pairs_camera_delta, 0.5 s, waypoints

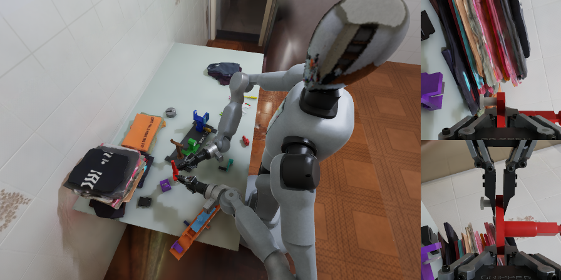R -172 151 990, -81 41 -42, -8 -79 -61, 10. L -164 181 950, -86 -26 44, -8 -79 -61, 10. Camera 1041, 0 -57 -82

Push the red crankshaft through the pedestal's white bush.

R: position x=-1 y=-2 z=+0 rotation rx=+0.1 ry=+0.0 rz=+0.1 grip=-10 | L: position x=+0 y=+1 z=+1 rotation rx=+0.0 ry=-0.2 rz=+0.1 grip=+14
